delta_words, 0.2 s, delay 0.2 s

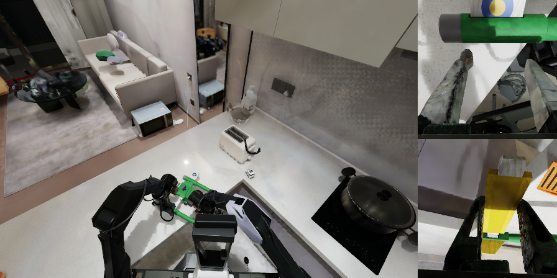R 24 888 350, 16 94 31, -89 0 46, 29. L -211 861 342, 0 100 1, 89 1 -45, 55. Camera 966, 0 72 70, 100 0 0

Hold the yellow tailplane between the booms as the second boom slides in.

R right 3 up 2 away 9 tipaway 0 close 12 L right 0 open 1
